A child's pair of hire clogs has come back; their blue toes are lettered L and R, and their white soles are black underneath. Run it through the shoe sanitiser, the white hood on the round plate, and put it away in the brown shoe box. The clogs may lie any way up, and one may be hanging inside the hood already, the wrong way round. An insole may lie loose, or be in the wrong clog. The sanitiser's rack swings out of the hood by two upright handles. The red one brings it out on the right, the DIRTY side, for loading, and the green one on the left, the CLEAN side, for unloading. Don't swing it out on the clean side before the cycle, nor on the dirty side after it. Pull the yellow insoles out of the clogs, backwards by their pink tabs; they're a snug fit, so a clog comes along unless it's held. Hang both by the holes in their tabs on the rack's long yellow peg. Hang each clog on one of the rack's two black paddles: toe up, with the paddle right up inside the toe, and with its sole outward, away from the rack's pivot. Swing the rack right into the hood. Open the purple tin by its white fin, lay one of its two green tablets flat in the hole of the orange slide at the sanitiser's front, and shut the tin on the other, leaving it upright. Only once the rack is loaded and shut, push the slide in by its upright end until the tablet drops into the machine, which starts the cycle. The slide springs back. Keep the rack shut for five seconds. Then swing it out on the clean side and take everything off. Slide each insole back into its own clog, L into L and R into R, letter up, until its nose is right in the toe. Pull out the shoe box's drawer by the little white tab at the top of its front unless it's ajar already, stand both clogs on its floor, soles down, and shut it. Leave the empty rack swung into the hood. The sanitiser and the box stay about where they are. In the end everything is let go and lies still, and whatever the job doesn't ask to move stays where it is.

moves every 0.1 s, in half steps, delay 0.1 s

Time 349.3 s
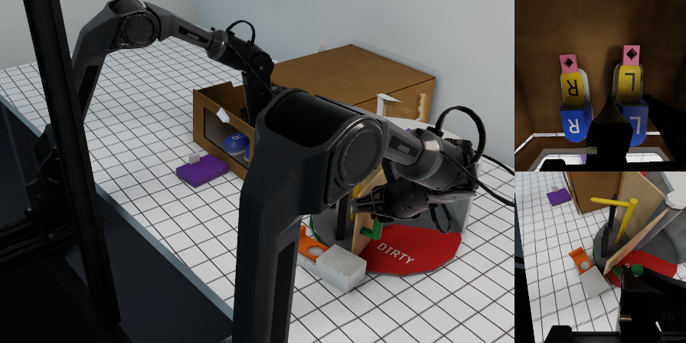C532 R548625423484574565597501523015 L506648508513599511557502418046

R433498539503526502500 L501504498
R426498554503530502500 L501504498
R425498566504530501500 L501504498
R441496568504532501500
R450496565504534501500
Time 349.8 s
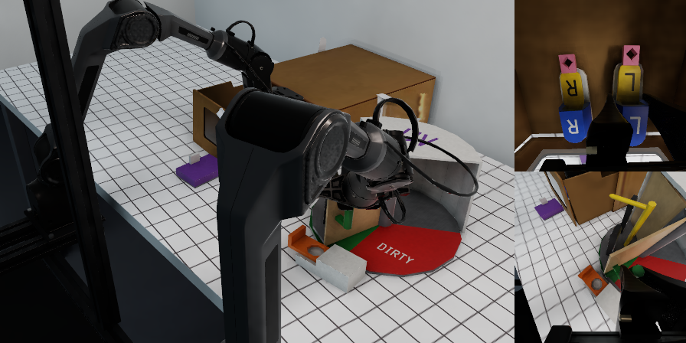C532 R537625432498574568600500503015 L506649507513599511557501418046

R465496556503530502500
R473496552503524502500
R479496547503518500500
R483498542503516500500
R487498538502514501500
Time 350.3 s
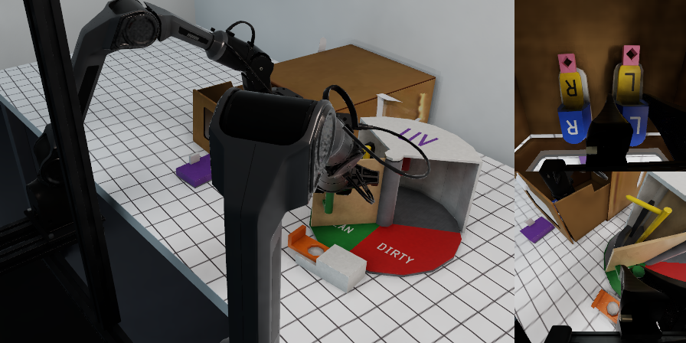C532 R531625443512572568598500483014 L506649507513599511558501418046

R489498534500512500500
R490498533500512500500
R491498531500512500500
R492498534501512498500
R493500535503512500500
